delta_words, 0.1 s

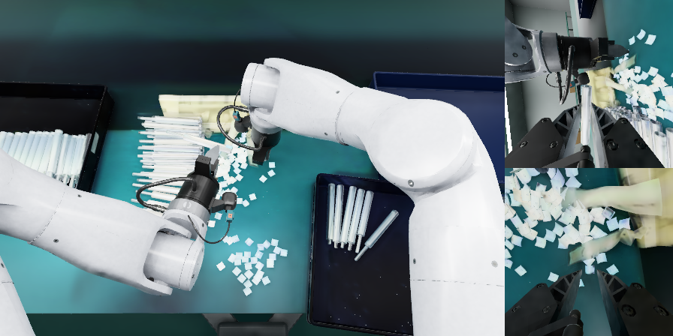R 31 733 390, 0 100 0, 27 0 96, 23. L -81 611 334, 23 24 94, -13 97 -22, 15. Camera 750, 0 90 43, 100 0 0

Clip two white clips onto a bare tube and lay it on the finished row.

R down 5 tipaway 0 close 1 L left 3 up 6 away 2 tipnear 8 ccw 3 tipright 2 close 15
